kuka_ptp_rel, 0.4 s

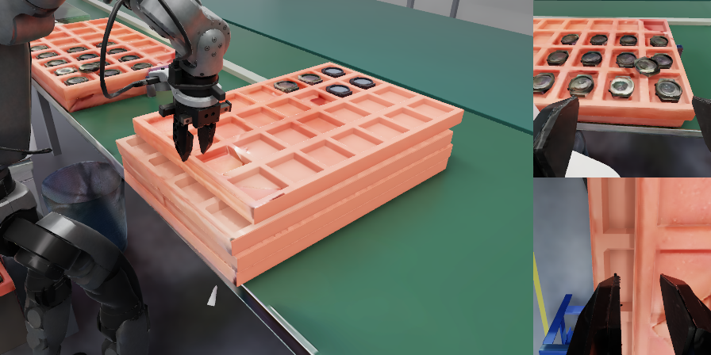R joints -10 -120 94 31 55 -69 44, 50 -403 132, 5 19 -98, 95 -32 -1, 26. L joints 81 48 32 -50 -50 -20 -6, 164 216 164, 93 -24 -27, -25 -97 -1, 80. Camera -396 -799 460, 72 44 -53, 53 -85 1

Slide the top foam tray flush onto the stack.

R: PTP_REL {A1 -0.11, A2 -0.04, A3 0.00, A4 -0.16, A5 -0.18, A6 0.10, A7 -0.15}
R: GRIP(27.0)
